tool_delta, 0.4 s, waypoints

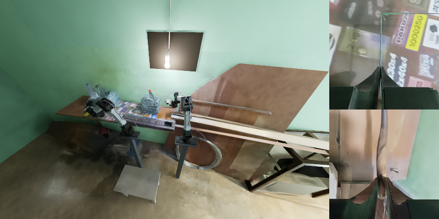R 120 845 1081, -41 82 40, 6 -41 91, 12. L -779 878 966, -4 50 86, 100 0 5, 2. Camera 934, 0 63 77, 100 0 0

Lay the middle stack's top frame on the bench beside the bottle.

R500500500500500500488 L499502503498503502498
